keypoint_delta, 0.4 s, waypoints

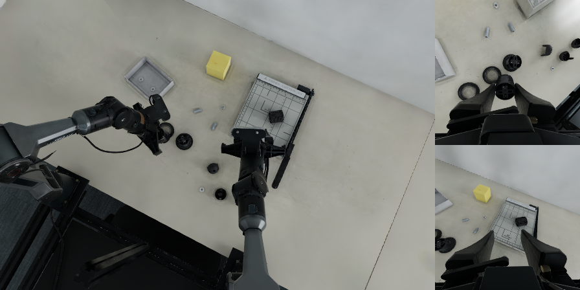R 101 932 214, 14 67 73, 99 -13 -6, 50. L -173 1017 231, 32 95 -3, 42 -17 -89, 36. Camera 1101, 0 98 19, 100 0 0

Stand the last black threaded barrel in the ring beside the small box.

R529495535528509497529526451 L471516488488510561499488540
